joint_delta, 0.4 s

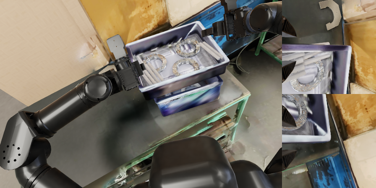R joints 42 -136 -39 -83 -147 29 -12, 662 -264 225, 69 24 -68, 9 -96 -25, 44. L joints 55 138 79 -112 162 11 76, 531 93 275, 66 -1 -75, 8 -99 8, 45. Camera -3 -1 875, 56 12 -82, -16 -95 -25

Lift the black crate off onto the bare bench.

R512496499501504486503499 L484510463499497483480499
